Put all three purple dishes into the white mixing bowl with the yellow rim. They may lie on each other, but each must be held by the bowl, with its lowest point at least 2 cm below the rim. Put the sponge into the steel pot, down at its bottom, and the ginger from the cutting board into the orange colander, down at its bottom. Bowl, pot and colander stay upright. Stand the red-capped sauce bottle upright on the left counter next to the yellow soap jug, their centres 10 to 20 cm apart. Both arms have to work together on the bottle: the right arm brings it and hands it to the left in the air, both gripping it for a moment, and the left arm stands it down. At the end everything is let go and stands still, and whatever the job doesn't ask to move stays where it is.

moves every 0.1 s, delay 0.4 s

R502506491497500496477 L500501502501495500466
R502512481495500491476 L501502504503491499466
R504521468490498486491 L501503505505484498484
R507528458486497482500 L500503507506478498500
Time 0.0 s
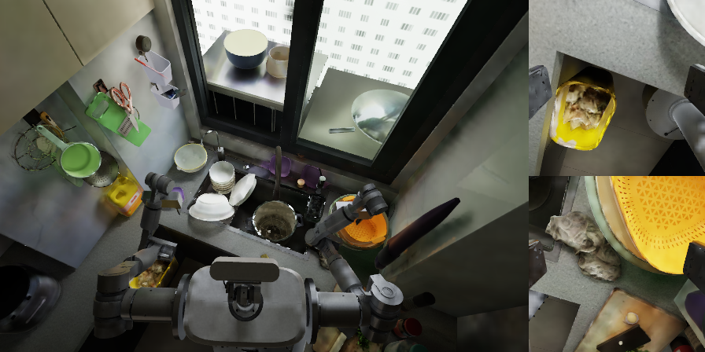C557 R599800373503600503600497500094e557783347 L383826398496600500600504499094e377800344

R509531450482494483500 L500504509508475498500
R509531445479490485500 L500504510509474498500
R511529444479487489500 L500505510509474497500
R511528443479486493500 L500505510509473496500
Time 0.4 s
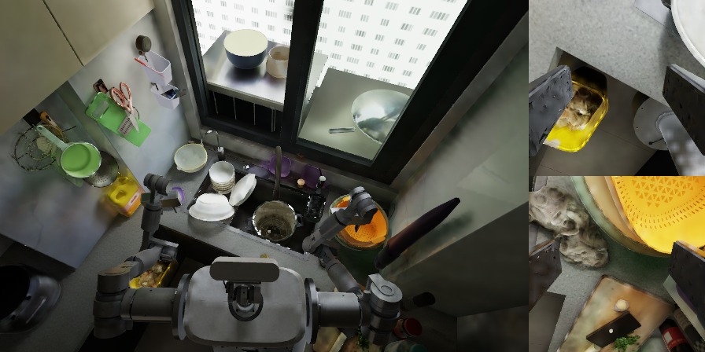C557 R601807361521597489598479503073e554791337 L382827400497600505597501523062e380802342

R511528443480485499500 L499506510509473496500
R512529444481484504500e514528450 L498506511510474496500
R511528450484488509500e518522460 L497506512511474496500
R510526455486491512500 L496506512511474495500
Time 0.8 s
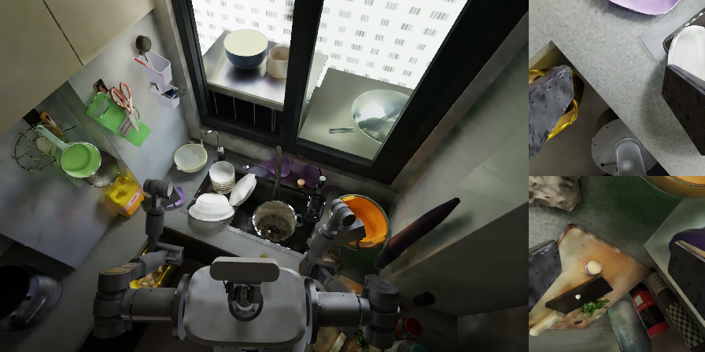C557 R605818342539587469591469525072e552804320 L381828404497599516583494556062e387805338

R506520468490494511500 L496507512511475494500
R503514478494497508500 L496508512511475494500
R501507489497499504500 L496510511511475493500e513510480
R500502496 L496511511512476491500e509511478
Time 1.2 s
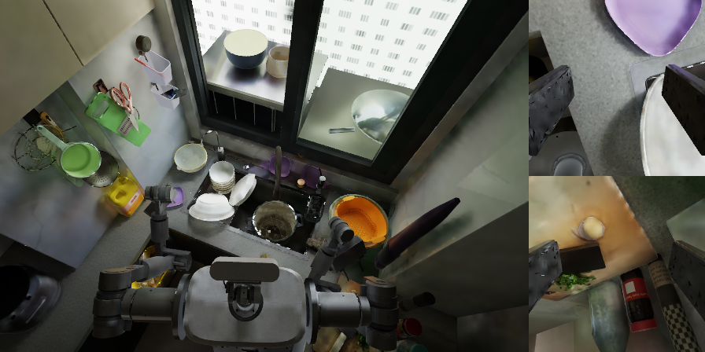C557 R609830320539581456585486551072e555814302 L379831409494596529552479582061e395809332

L497512509512479491500
L499512507511482491500
L500509505508487492500e499508482
L501506503505492494500e488508486
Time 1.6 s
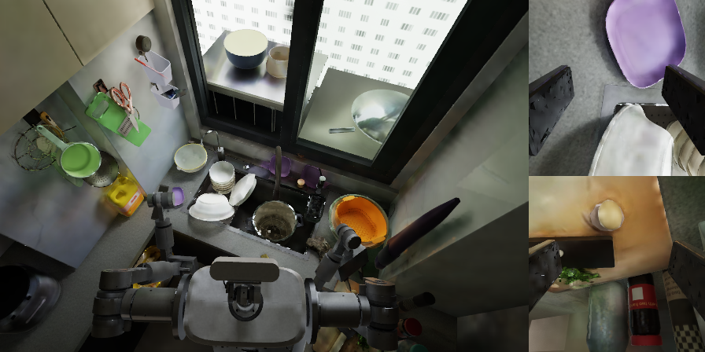C557 R610835313532581452584499554072e557816297 L377835415490590543509458590061e403813324

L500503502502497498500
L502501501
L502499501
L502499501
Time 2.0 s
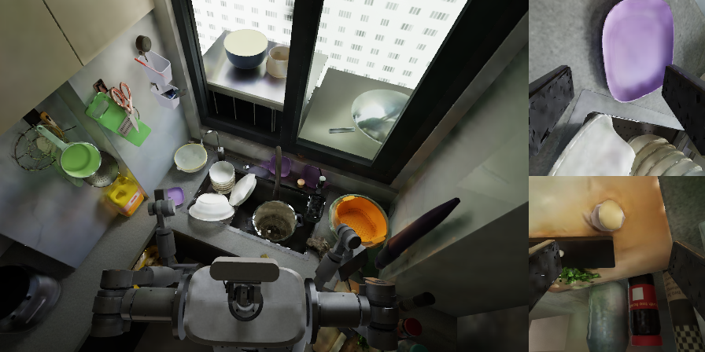C557 R610835313532581452584499554072e557816297 L375839417490586550485449584061e405815317

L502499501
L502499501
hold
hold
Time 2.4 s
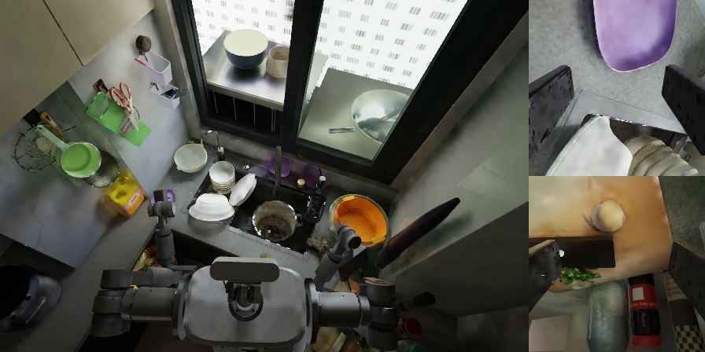C557 R610835313532581452584499554072e557816297 L376840416490586550484449584061e404816316

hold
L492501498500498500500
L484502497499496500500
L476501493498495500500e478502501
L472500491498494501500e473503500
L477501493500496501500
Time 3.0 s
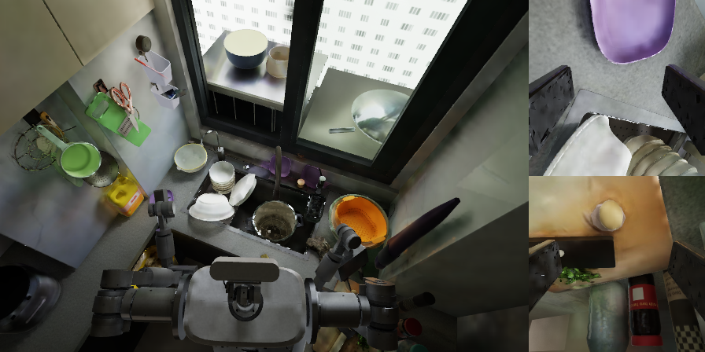C557 R610835313532581451584499554072e557817297 L376840417490586551484448584061e403816316

L487502496503499500500
L494502498
L498502498
L500500500
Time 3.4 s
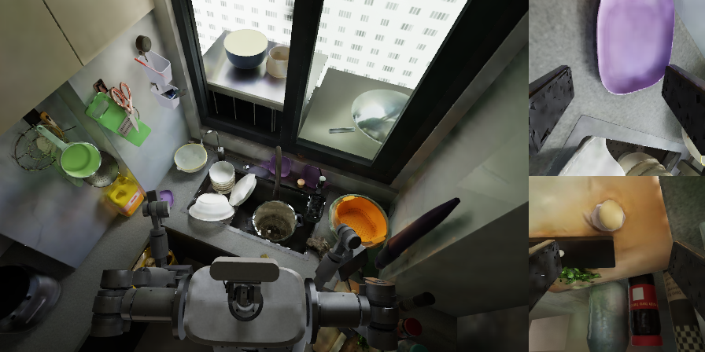C557 R610835313532581451584499554072e557817297 L366840414486586549478450583061e397817316

hold
hold
R502510495500500500476 L499510503499499500460
R504521491500500500476 L497520507500499501460
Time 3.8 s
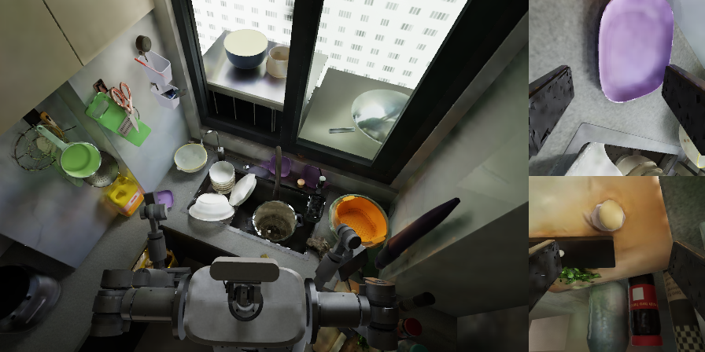C557 R610835313532581451584499554072e557817296 L364840414486585550477448582061e395818314

R505528488500500500491 L497526509500500501476
R505531486 L497530509499500500492
R505525488 L497524508e488503494
R504519491e513506481 L498518506e488503494
R503516494e516507484 L498515505
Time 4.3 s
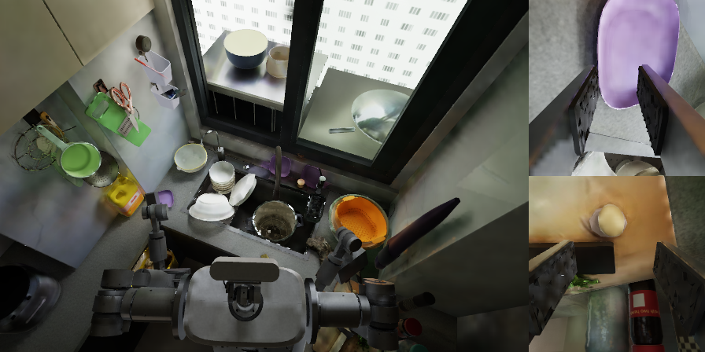C557 R612842310533581452584499555051e558818290 L363847416485585550477448582023e395819312

R504514494 L499514505
R502508497500500500464 L499508503500499500481
R501502499500500500464 L500502501500499500481
R500500500500500500483 Le496501498
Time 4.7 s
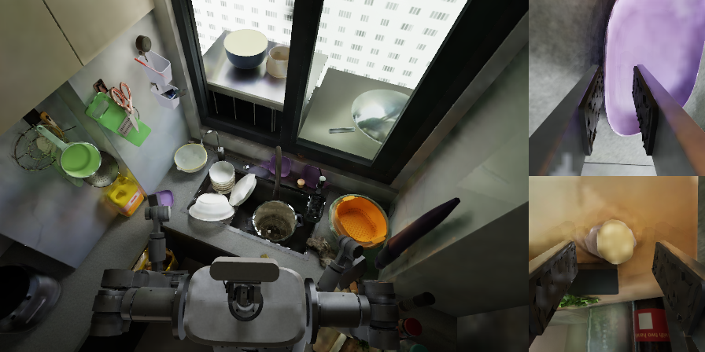C557 R613851306532582452584499554050e559820283 L362855419485585550477448582019e392819311

R500500500500500500490 Le496501498
R500500500500500500490
R500500500500500500490
hold
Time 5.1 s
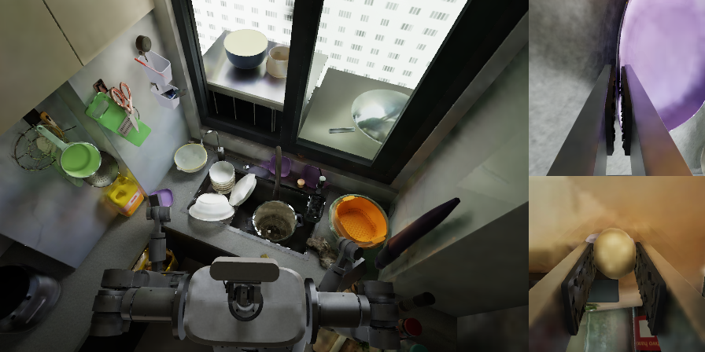C557 R613854305532581452584499555025e560820279 L362858420485586549476448582003e391820310

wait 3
R498490505500500499490 L500489500
R496480510501500498490 L500478501
R497470522504502491490 L507469511502504500498
R498463531507504484490 L514465520503507500498
R500456540511504484490 L521466534504509500498
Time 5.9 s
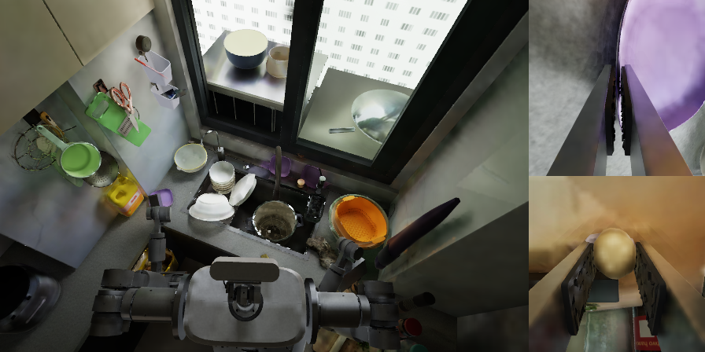C557 R613852306532581451584499554025e560820282 L361857419484586549476449582003e390819312

R500453544514504485490 L526467545504511500498
R502453546515505489490 L527471552503509500498
R503454547516504493490 L525474555502506500498
R505457550517505498490 L524479557501504501498
